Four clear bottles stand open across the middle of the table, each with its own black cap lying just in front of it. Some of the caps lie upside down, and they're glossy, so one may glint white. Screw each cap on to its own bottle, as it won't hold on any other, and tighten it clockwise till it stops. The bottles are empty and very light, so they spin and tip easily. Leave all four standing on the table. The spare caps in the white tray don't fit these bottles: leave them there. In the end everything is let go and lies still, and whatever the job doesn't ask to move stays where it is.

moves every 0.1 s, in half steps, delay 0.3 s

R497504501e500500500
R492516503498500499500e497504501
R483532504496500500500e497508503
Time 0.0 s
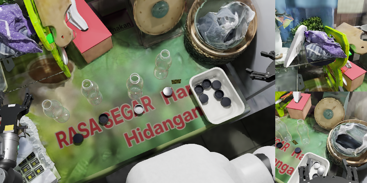C574 R592700329440556556568500573070e629695219 L405700304488526596599500512070e461726191

R474548506494498500500e494510504
R463562506492498499500e493514506
R451570503491496501500e490516504
R438576498491494501500e489518506
R428582496491494501500e487520505
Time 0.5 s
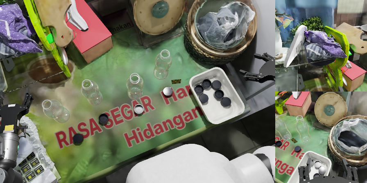C574 R589708330440559555568502573070e629697219 L405700304488526596599500512070e461726191

R416582489491492501500e484522506
R406582482494488500500e484524508
R395576476496486500500e484524508
R386570468495486502500e483524510
R380560461497486501500e483524510
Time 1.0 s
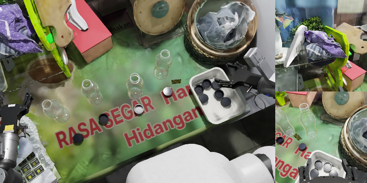C574 R573729330439564547565506575070e626701221 L405700304488526596599500512070e461726191

R378548456499484502500e481524509
R378536449500482504500e482522512
R381526448502484505500e483520510
R386518446503484503500e483520510
R391506444504484506500e483518510
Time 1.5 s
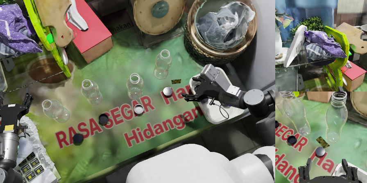C574 R545746321435566538556507583070e621707223 L405700304488526596599500512070e461726191

R401498446504486506500e484516508
R415494450504488506500e486514507
R428490455504490506500e489512506
R442488463505490504500e490508504
R456488471505492504500e492508503
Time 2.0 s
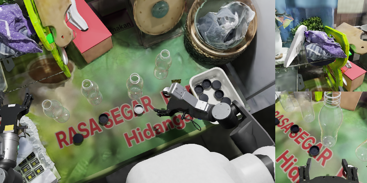C574 R518750308429562532545506589070e617711225 L405700304488526596599500512070e461726191

R474492485e495504502
R490496494e497502501
R496498498
R497498501
hold
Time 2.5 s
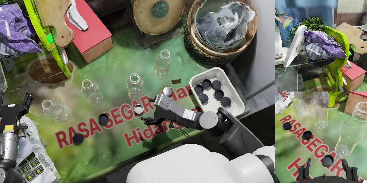C574 R508748301425560530540504592070e615713226 L405700304488526596599500512070e461726191

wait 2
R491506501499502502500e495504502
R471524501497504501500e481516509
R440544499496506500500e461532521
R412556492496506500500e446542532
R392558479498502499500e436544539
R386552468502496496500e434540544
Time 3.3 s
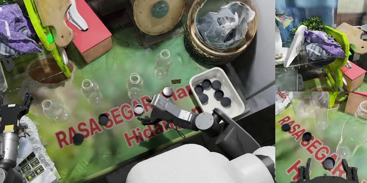C574 R503751301426559531542505591070e612715228 L405700304488526596599500512070e461726191

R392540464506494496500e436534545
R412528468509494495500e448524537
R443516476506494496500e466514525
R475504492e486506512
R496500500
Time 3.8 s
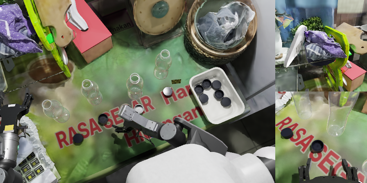C574 R478765295428562533543502590070e599725236 L405700304488526596599500512070e461726191

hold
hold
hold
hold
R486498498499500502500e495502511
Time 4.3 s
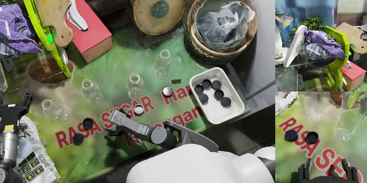C574 R473766293428562533541500591070e594726239 L405700304488526596599500512070e461726191

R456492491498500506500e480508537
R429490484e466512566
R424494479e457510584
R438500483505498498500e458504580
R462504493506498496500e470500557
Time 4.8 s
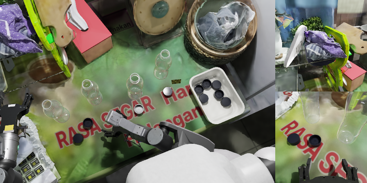C574 R468766292428561532542502591070e592727244 L405700304488526596599500512070e461726191

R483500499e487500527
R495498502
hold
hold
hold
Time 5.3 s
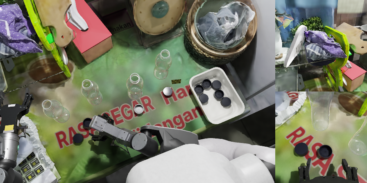C574 R458766289428562533542500591070e585728257 L405700304488526596599500512070e461726191

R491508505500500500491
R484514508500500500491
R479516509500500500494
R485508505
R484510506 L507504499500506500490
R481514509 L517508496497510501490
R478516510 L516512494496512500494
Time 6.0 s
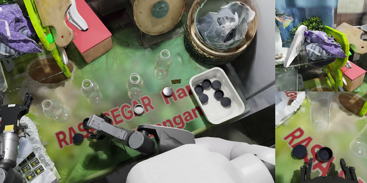C574 R455769290429562533542500591062e582728258 L405700304488526596599500512070e460726191

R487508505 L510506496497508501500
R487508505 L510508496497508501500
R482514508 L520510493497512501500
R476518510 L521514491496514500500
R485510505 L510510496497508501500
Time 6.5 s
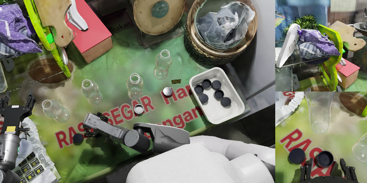C574 R451772292429562533542500591062e578728259 L409701303496528596600500504062e458725188

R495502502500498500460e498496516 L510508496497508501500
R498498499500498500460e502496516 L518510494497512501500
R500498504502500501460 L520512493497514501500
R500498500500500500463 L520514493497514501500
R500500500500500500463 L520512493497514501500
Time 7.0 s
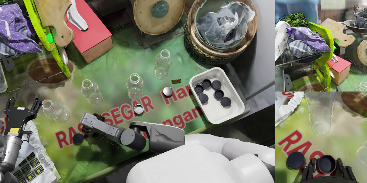C574 R448775293428562532541500591044e575728261 L414703302506530595600501494062e456724185

R500500500500500500463 L520512493499514502500
R500488500499502502490 L522514494498514504500
R503476499 L522516494497514503500
R503470499497502503490e509498510 L524514495497516501500
R503480499e508498512 L517510496499510502500
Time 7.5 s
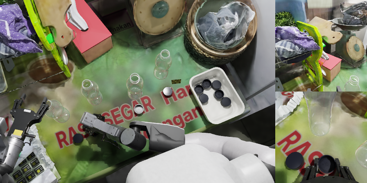C574 R448774294428561533541500591039e576728262 L420705300518531593598503481062e453722182

R501480503500500504490 L515510495499510502500e482484475
R502476501498500506490 L522512494499514502500e477480471
R504470502498502506490 L523520492498514504500
R504480500 L518514494499510502500
R507482499494504508490 L518510494499510502500
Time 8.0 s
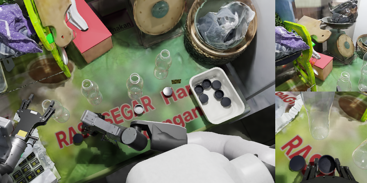C574 R448768293427560533543503590039e577728263 L425707299528531591595504469062e450719178

R509478499492506514490 L522510494501512503500e479480478
R511476500492506514490 L525514493499514502500e476476475
R507486499494504508490 L514516493497510501500
R511486500492504514490 L515512495499510502500
R515480500487506521490 L522512494501512503500
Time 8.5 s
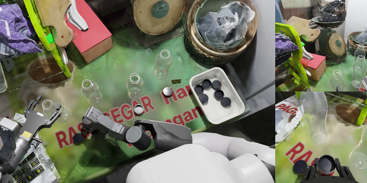C574 R449761294423555533545510589039e581728261 L431709298537531588591507459062e447716174

R519484501488508519490 L522512494501512503500e479478483
R517482501485508520490 L522514494501512503500e474474480
R517480501484506522490 L523518492500514504500
R518482503486506518490 L522516494501512503500
R519482501484504517490 L522514494502512501500
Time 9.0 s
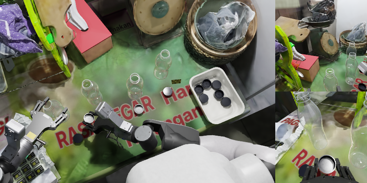C574 R452756294417545533547526585039e587728258 L436712297545531584586509450062e443713172

R517478501483504521490 L523514492502514501500e474476489
R518480503485506520490 L520512493501512503500e469472487
R519482501483504519490 L521518491500512504500
R519480501483502519490 L525514493502514501500
R517482505486504518490 L522514494502512501500
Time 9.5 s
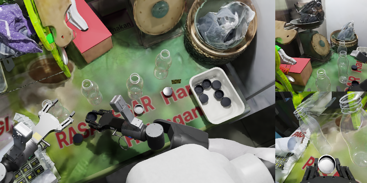C574 R456750295411532531543546578039e593727254 L441714295554530579580513441062e439709170

R516482502483504519490 L521510496504512502500e476478495
R519480501481502520490 L524512495504512502500e470472494
R518482503484502517490 L521516491501512503500
R518482503484502517490 L521514491504512502500
R516480502481502520490 L522512494506512500500
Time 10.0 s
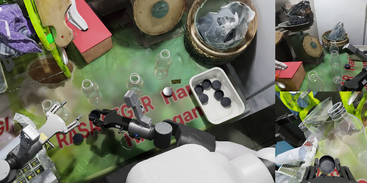C574 R459744295406520529534565568039e598726249 L447717294562528573572516433062e435706169

R516484504482502516490 L519510497504510500500e478482500
R516486502482500516490 L519510497504510502500e474476500
R516484502481500520490 L520514493503510503500
R516488504484500517490 L519510495502508501500
R514490504485500515490 L517508496503508499500
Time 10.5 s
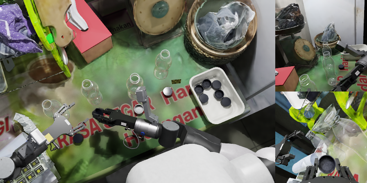C574 R463738295404507527522580556039e601725246 L453719292569526568565520426062e431703169

R514488504485500515490 L515508495504508500500e481484505
R512490503485500515490 L514508497504508500500e477478503
R508492501489500511490 L510510496502506501500
R508494501489500511490 L510506498502504501500
R508492501488500514490 L510506498502506501500
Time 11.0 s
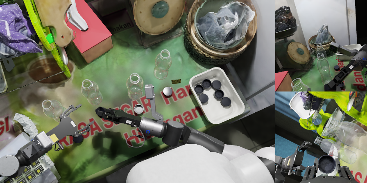C574 R467733296404495526507590544039e602724244 L458722291574524563559523422062e429701170

R508496501486500512490 L510506498503506499500e484488506
R506494500489498511490 L509504499503504499500e483484504
R504494500492498510490 L505506498
R504498502492500508490 L505504498502504501500
R504498500492500510490 L507504499
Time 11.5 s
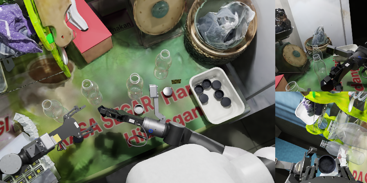C574 R469730297405487527497594534039e602724242 L460723290577522560555524420062e426699172

R504498500490498509490 L507504499502502501500e488490504
R503498499491498507490 L507502499503504499500e485486505
R504496502492500508490 L505504498
R503498499492500508490 L504504500502502501500
R503500499493498506490 L505502498
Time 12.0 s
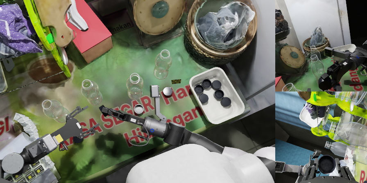C574 R470729297406481527488596527039e601724241 L462724290579521558553526419062e424698172

hold
R504498502495500507490 Le490488504
R504496502491500511490 Le487486505
R502498501491498511490
R502498501492498508490
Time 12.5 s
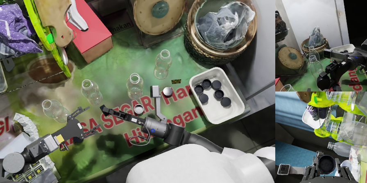C574 R471728297407476528482596522039e601724240 L463724289579521557552527419062e423697173

R503498503491500511490
R504494502489500515490
R502498501490498513490
R500498500495498507490
Le491492505
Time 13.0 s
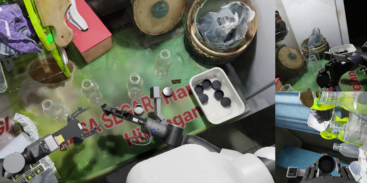C574 R472727297410469529472595514039e599725239 L463725289579521557551527419062e422695173

Le491492505
hold
hold
hold
L517504511
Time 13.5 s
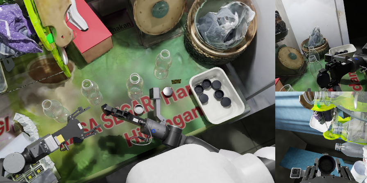C574 R472727297411466529468594511039e598725239 L463725289579521557551527419062e421695173

L530506521
L530502517
L524502514
L522504514
L521502513
L513502510
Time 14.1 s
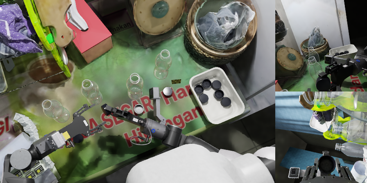C574 R472727297411466529468594511039e598725239 L468725292579521557551527419062e422697175

L511502509
L511504509
L511504509
L511502509
L508502506
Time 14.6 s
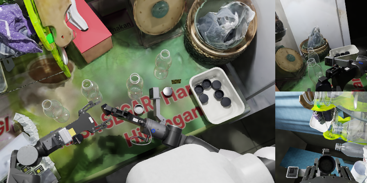C574 R472727297411466529468594511039e598725239 L472726295579521557551527419062e424700177

L506502502500502500460
L502502501500502500460
L499502502500500500460
L500502500500500500461
L500502500500500500461
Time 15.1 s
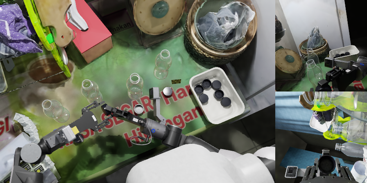C574 R472727297411466529468594511039e598725239 L474726296580521556551527418044e424702178

L500502500500500500461
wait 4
R502500501500500500533
R504502500500500500533
R512506496500500500528
R522512494500500500509
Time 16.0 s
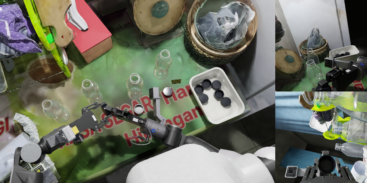C574 R472727297411466529468594511040e598725239 L474727296580521556551527418040e424702179

R527516492
R518514494
R518514494502502496500
R524514495
R528518494502502496500
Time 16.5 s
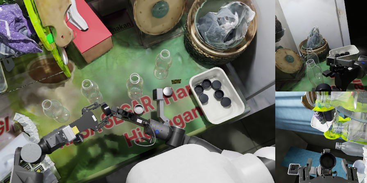C574 R476728296411465529467594511069e600724238 L474727296580521556551527418040e424702179

R527520498505502493500 L496496505495500507490
R526520500508502492500 L492494510493500512490
R522518500507502494500 L492492510496502514490
R516522504510504491500 L490490513492502518490
R513526510516504487500 L489488517485500526490
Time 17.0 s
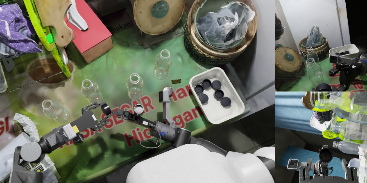C574 R481731295410467529470594515069e604722237 L474727297579524556550526418040e423701179

R511520509513504490500 L492486514490502520490
R508520512513506490500 L493484512490502520490
R505524513519506486500 L487488516484500524490
R505522515515504489500 L489480515490502520490
R500522515516506487500 L489482517488500519490
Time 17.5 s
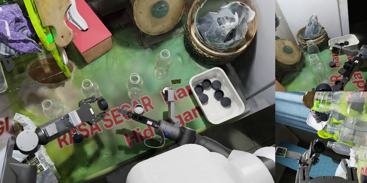C574 R485735297409470529478594526069e607721238 L471725300574543552546525415040e419698185

R496526516521508485500 L487484516484498522490
R496520514518506488500 L491478516489500517490
R493520512517506485500 L493480517486500518490
R488522512522508483500 L489482521483498521490e477466562
R491516511518506488500 L492480520489498517490e476462548
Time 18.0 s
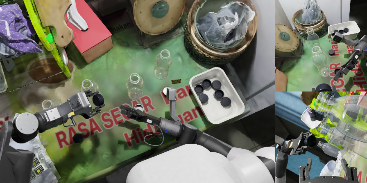C574 R485741300407476529490590542069e606722240 L467722304564563545542521412040e414694194

R486514512516506487500 L484484517485496520490
R482518512521508485500 L482486518480494522490
R486512507515506489500 L492482518489498515490
R485512509514506486500 L492484520487496516490e487448553
R480514511520508482500 L483490519479492524490e487432568
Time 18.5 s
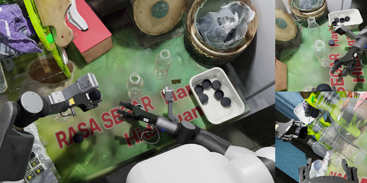C574 R482745303406483531505581558069e605723242 L465719308550579535542513410040e410688208

R486504507515506491500 L484486517488496519490
R484504506513506490500 L490490520489496517490
R478512510520508482500 L483498519479492524490
R476506512524508479500 L484496524478492528490e506396574
R476504512522510479500 L477498525481492529490
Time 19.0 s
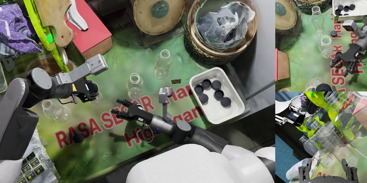C574 R478749305407490535518570569069e602724243 L462716312536590525544508411040e408676222

R484498506514506488500 L482498518490496520490
R485498505511504489500 L488502514489496515490e517448537
R485504509516508483500 L486508514486494518490e522442542
R482500506514506486500 L485506515490496520490
R483498504512504486500 L488506512491496516490
